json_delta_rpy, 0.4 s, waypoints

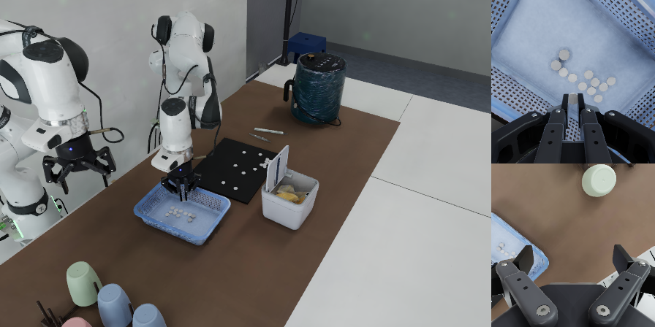R 430 -444 321, 0 0 -100, -66 -75 0, 88. L 458 -145 73, -1 0 -100, -73 -68 0, 13. Camera 1109 -836 943, -40 68 -62, 85 52 1

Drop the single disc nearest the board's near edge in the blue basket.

{"right": {"position": {"x": 0.0, "y": 0.1, "z": 0.0}, "rotation": {"roll": 0.2, "pitch": -0.3, "yaw": 0.3}}, "left": {"position": {"x": 7.0, "y": -23.1, "z": -21.1}, "rotation": {"roll": -0.1, "pitch": -0.2, "yaw": 1.2}, "grip": 0.00}}
